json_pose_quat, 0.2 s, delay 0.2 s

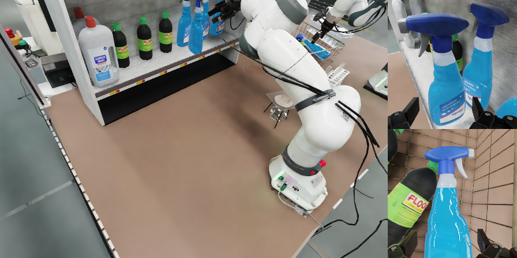R 495 -527 99, 21 -23 -95, -6 -97 23, 88. L 711 353 343, 41 76 -50, 88 -48 -1, 77. Camera -58 1145 768, 47 -47 -75, -63 -77 9
{"right": {"position": [0.495, -0.527, 0.099], "rotation": [0.116, 0.987, -0.016, 0.110], "gripper": 0.088}, "left": {"position": [0.711, 0.353, 0.343], "rotation": [0.257, -0.746, -0.441, -0.427], "gripper": 0.077}}

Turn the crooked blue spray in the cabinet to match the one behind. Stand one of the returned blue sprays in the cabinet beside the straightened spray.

{"right": {"position": [0.502, -0.533, 0.077], "rotation": [0.107, 0.992, -0.020, 0.057]}, "left": {"position": [0.731, 0.390, 0.340], "rotation": [0.263, -0.740, -0.449, -0.426]}}
